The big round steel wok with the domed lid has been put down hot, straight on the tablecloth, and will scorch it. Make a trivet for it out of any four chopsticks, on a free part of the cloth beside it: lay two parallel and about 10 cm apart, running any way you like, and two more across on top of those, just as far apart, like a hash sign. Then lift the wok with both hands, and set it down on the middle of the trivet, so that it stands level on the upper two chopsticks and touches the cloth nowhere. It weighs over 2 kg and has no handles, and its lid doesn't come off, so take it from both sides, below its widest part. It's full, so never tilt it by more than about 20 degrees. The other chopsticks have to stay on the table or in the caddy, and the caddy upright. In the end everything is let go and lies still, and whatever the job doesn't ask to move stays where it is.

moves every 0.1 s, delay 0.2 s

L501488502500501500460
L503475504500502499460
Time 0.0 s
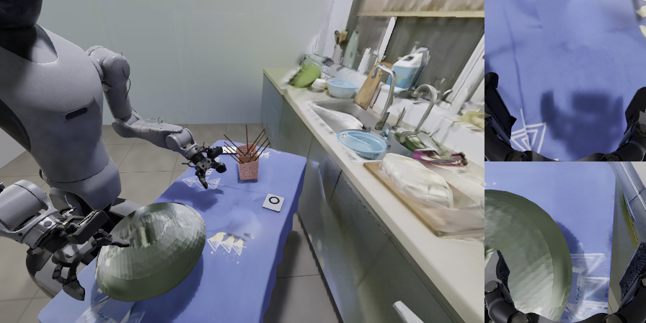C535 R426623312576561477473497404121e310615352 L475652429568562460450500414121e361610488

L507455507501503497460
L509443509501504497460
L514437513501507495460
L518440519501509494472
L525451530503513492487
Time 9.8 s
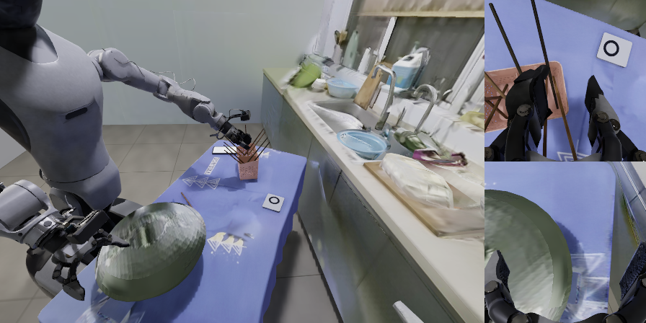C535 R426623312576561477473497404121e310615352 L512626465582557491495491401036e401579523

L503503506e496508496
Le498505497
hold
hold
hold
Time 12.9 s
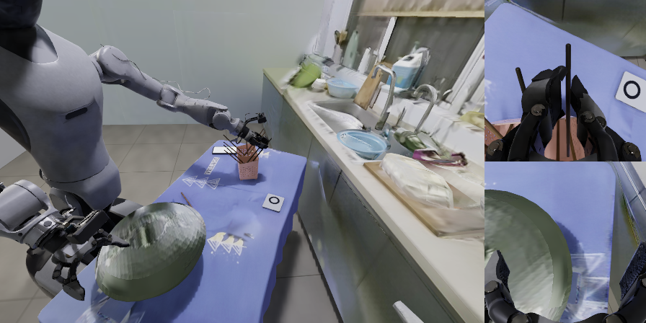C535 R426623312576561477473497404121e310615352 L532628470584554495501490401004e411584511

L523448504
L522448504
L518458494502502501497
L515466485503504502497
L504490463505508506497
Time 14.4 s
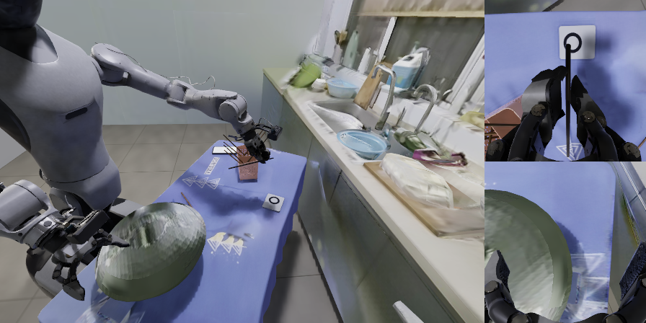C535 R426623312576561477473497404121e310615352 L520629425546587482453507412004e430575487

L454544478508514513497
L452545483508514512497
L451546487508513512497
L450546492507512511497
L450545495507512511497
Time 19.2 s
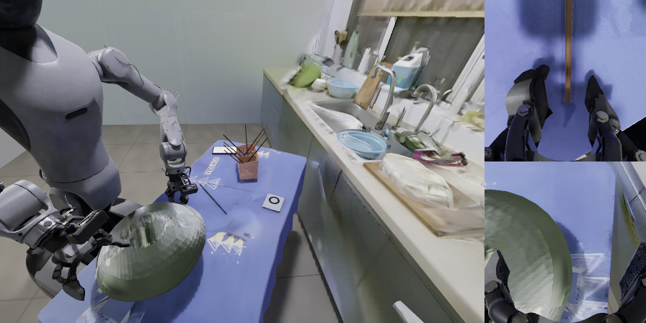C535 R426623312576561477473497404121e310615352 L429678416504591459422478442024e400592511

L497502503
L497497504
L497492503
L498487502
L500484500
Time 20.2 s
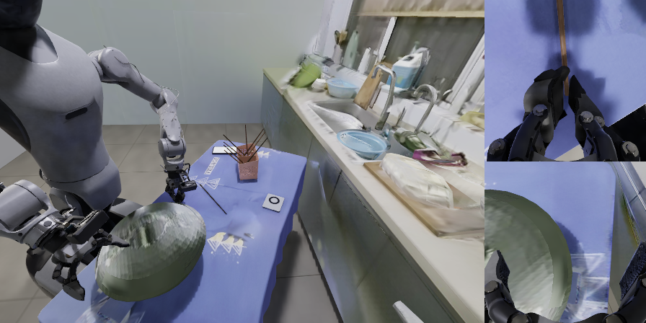C535 R426623312576561477473497404121e310615352 L428673416503592460422478442000e400591512

L495500503506490492528
L490505500505493494522
L491510498503496497505
L497513499502498499500
L497515499
L498513499
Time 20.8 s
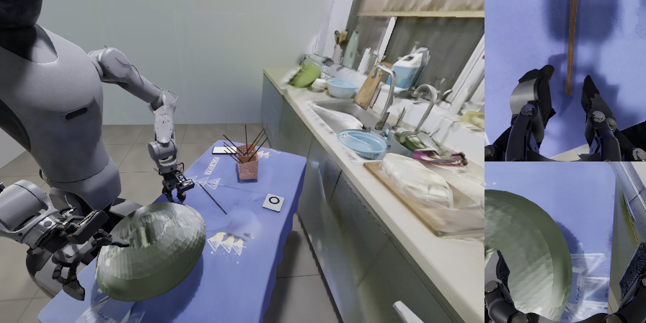C535 R426623312576561477473497404121e310615352 L427676417516593469428489431028e398593511

L498510500
L498505500
L497504502
L497504502
L497504502
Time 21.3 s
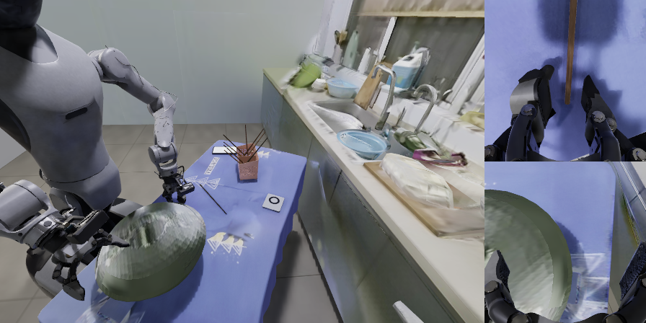C535 R426623312576561477473497404121e310615352 L428678416517593468428489431028e398595509

L497504503
L497504503
L497504502
L497504502
L497504503
L497504503
L497504503
L497504502
L497504502
L499503501501500500473
L500501500501500500473
L499501499501500501484
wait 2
L499502500
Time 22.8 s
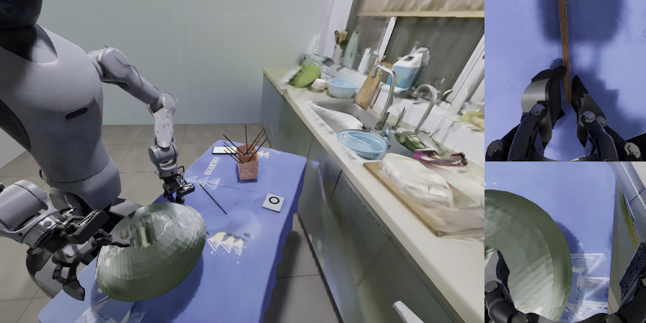C535 R426623312576561477473497404121e310615352 L428679416517594469428490431005e398595509

L499500500
L499498500
L499493500
L500489500
L500487499
L501486499
L501492500
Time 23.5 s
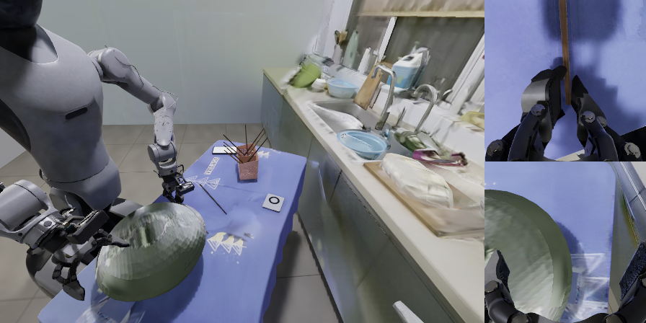C535 R426623312576561477473497404121e310615352 L427676416516594469428490431005e399594509

L502497500
hold
hold
L503499510501503498496
L505498521502506497496
L507500535504510495496
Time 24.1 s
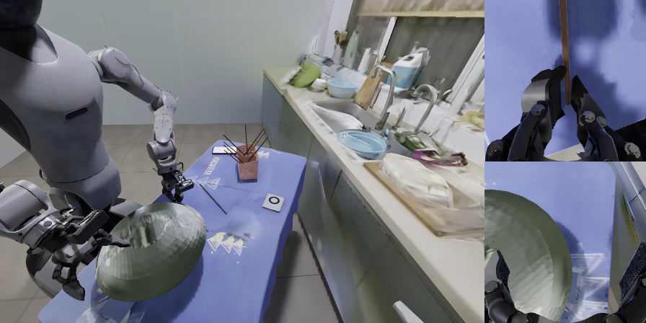C535 R426623312576561477473497404121e310615352 L428673417516594469427490432005e399591512

L508501543505512494496
L506508534504509496496
L502514520502505498496
L499514508
L498511504
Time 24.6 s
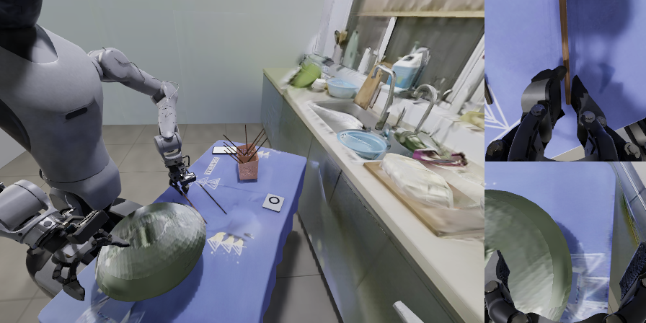C535 R426623312576561477473497404121e310615352 L432675432519594471417499444005e400584520

L498506500
L498503499
L498501500
L498501500
L498501500
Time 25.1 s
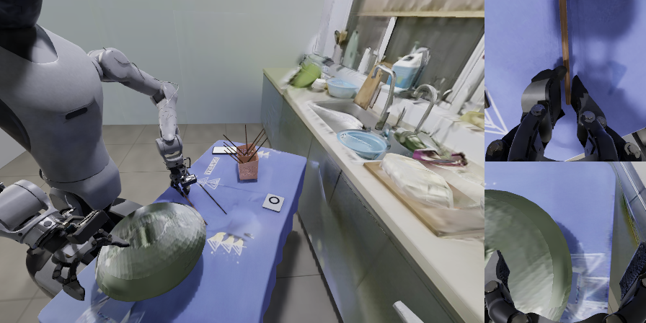C535 R426623312576561477473497404121e310615352 L431678433519594472417500444005e400584520

L498501500
L498501500
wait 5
L500499500500500500518
L500498500500500500518
L500493500500500500515
L500488500
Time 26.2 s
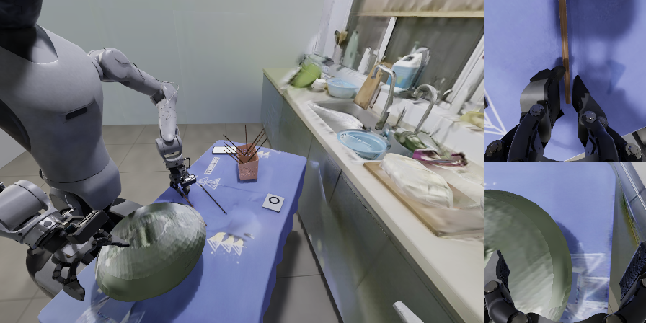C535 R426623312576561477473497404121e310615352 L431678433519594471417500444019e400584520

L508474498500498499515
L516463496500496498514
L534456492499492495509
L545456490498488494500
L553455491498485492500
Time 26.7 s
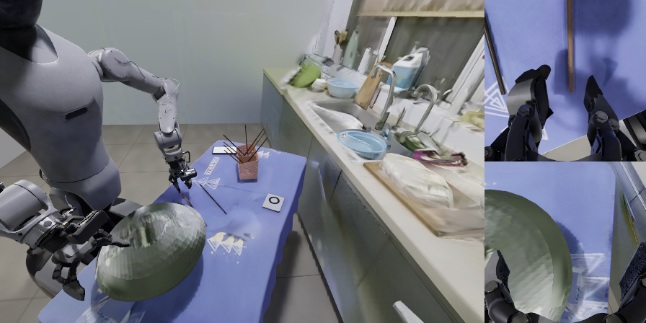C535 R426623312576561477473497404121e310615352 L436665432522594473420502440035e402581521

L554456494498484492500
L555458498498484491500
L557459503498483491500e509504490
L557461509498482491500e507504490
L557462512497480490500
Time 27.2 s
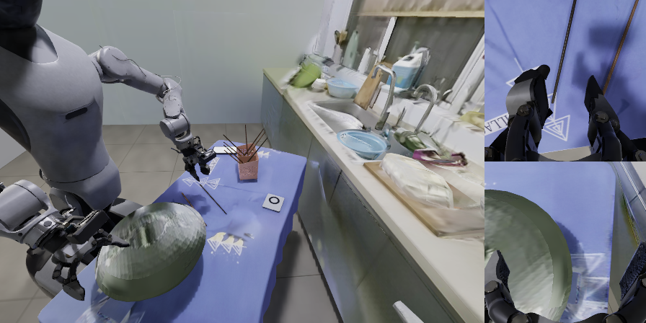C535 R426623312576561477473497404121e310615352 L463645432542589481441510420035e408580518

L556466519497479490500
L555469524497479490500
L553474533498479490500
L550477537498478490500
L547483544498478490500e496511493
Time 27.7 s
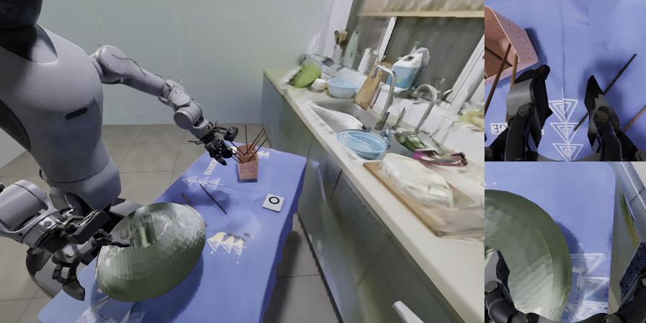C535 R426623312576561477473497404121e310615352 L490629443561579496476514404035e411581514

L545487547498479490500e492517490
L535498553497479492500
L532501557497480491500
L522504548498484494500
L514506537499488496500e487520488
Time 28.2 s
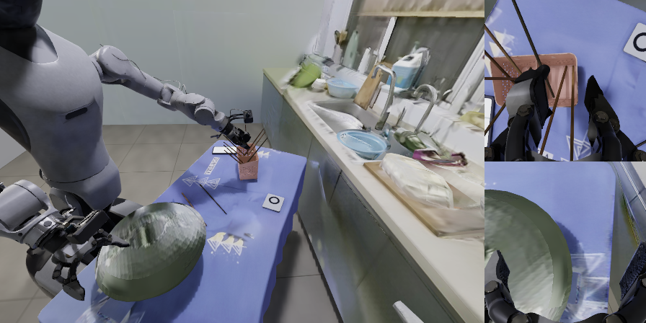C535 R426623312576561477473497404121e310615352 L511624468572567519514512402035e409585511

L506504518499495498500e489518488
L499506505498498501500
hold
hold
hold
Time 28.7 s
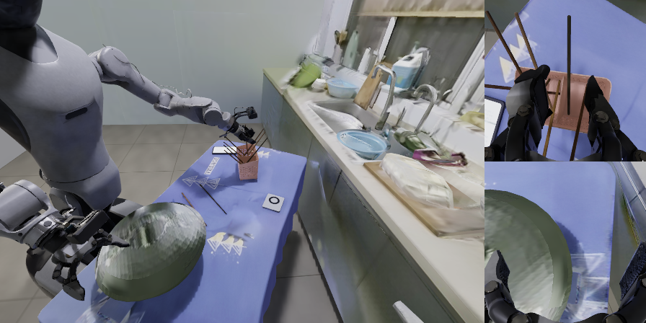C535 R426623312576561477473497404121e310615352 L515625477572564525524511404035e405590509

hold
L505503503498502498500
L510506506496505497500
L513513509497504498500
L517516509498502498500e495513486
L519518507e501512481
L519518507
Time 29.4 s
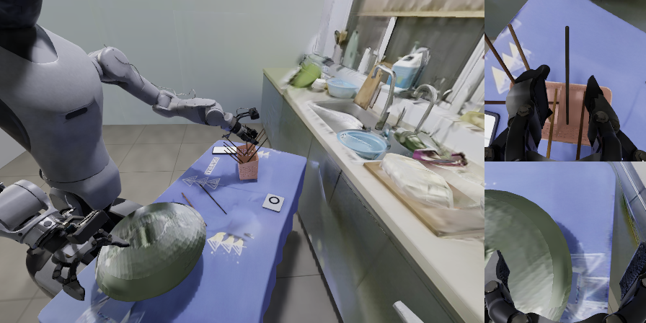C535 R426623312576561477473497404121e310615352 L520629479576562518518506402035e404592507

L518513505
L515510503
L508506501500500500465
L502502500500500500465
L500500499500500500477
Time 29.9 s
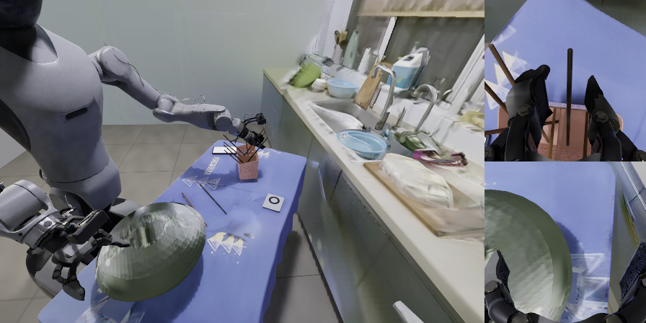C535 R426623312576561477473497404121e310615352 L528636481576562518519506402024e406595501

L500499499
L505490499
L508481500
L507483501
L503492501
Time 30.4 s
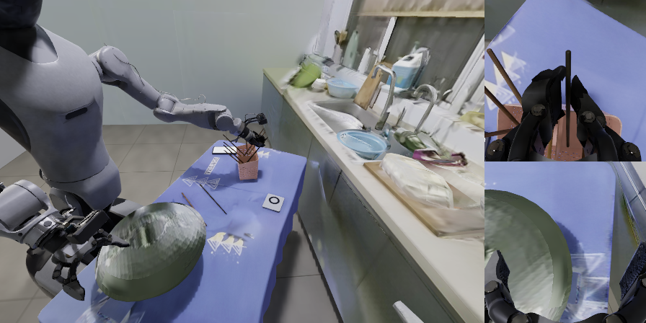C535 R426623312576561477473497404121e310615352 L529633481576563518519505402004e407594500

L500500500
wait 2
L504490500
L509480501
L517462502
L521453503
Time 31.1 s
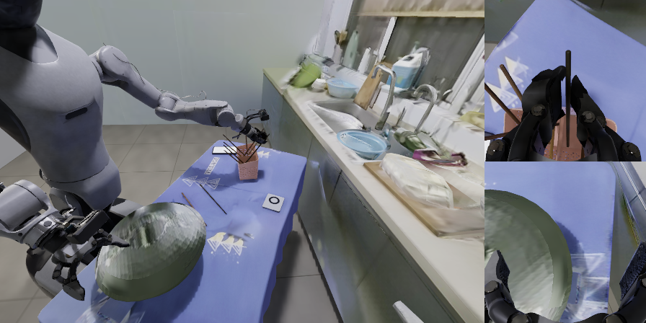C535 R426623312576561477473497404121e310615352 L531628481576563518519505402004e411591500

L523447503
L523447503
L511457494496499497497
L499466486491498495497
L476492471485497496497
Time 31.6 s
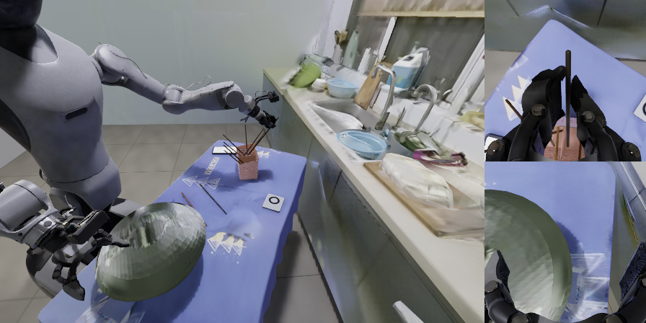C535 R426623312576561477473497404121e310615352 L540604482577562517519503402004e418585500

L461509461481496497497
L453527456482498502497
L453531458483498504497e466537478
L455535460485498508497e468535471
L455540460485498511497
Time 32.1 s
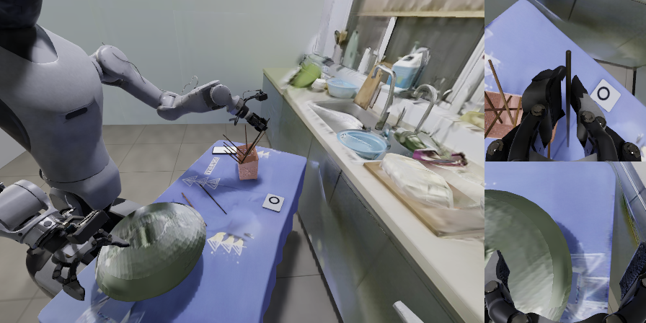C535 R426623312576561477473497404121e310615352 L523608464577563504525476406004e409594497

L459541464488498512497
L459544464490499514497
L461547464491499517497e480516467
L462549465492499518497e482515461
L463551467492498520497
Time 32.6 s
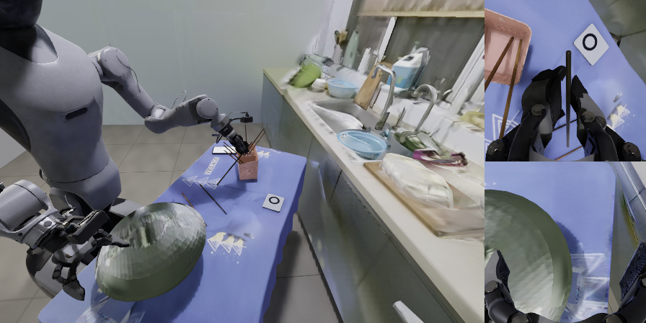C535 R426623312576561477473497404121e310615352 L502630445560579492535464413004e398604485

L464552470494497521497
L467553471497497522497e498502468
L467553470498498523497e502499462
L471552472497497522497
L477551479499496520497
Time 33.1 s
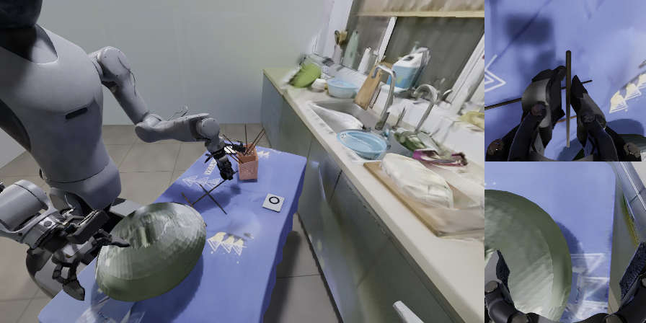C535 R426623312576561477473497404121e310615352 L484657430527595486551474418004e395607470

L487542488500498512497
L495533494499499505497e500496476
L498521498e496498479
L497512497
L501504500
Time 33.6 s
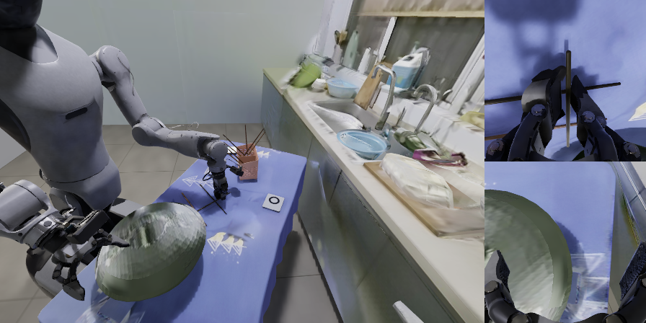C535 R426623312576561477473497404121e310615352 L478676424509599486558483420004e398605459

hold
hold
hold
L500499500500500500519
L500499500500500500519
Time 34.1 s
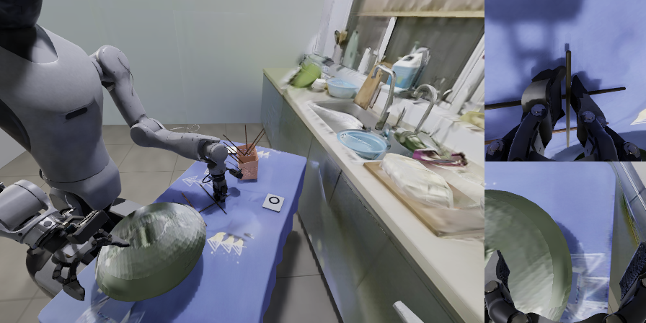C535 R426623312576561477473497404121e310615352 L478677424509599486558483421004e397605456

L500492500500500500515
L500485500e497500493
L512473503503501497515e502497491
L521464503503500496515
L539457511507501491510
